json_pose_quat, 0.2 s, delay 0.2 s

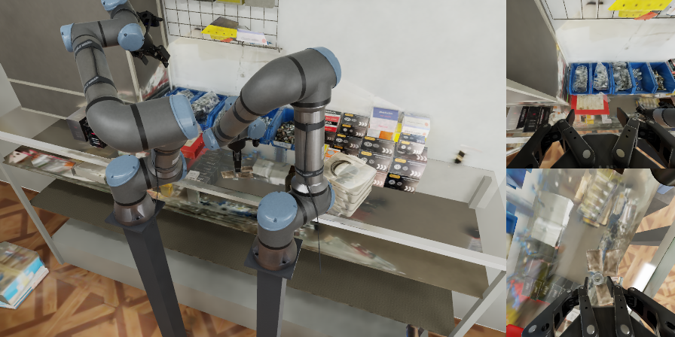R 352 -1 26, 0 0 -100, -90 -43 0, 42. L 383 333 421, 49 -2 -87, 0 -100 2, 87. Camera -696 -447 978, 72 26 -65, 34 -94 0
{"right": {"position": [0.352, -0.001, 0.026], "rotation": [0.001, 0.844, -0.536, 0.001], "gripper": 0.042}, "left": {"position": [0.383, 0.333, 0.421], "rotation": [0.009, 0.968, 0.003, 0.252], "gripper": 0.087}}

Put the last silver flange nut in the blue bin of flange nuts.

{"right": {"position": [0.353, -0.002, 0.023], "gripper": 0.003}}
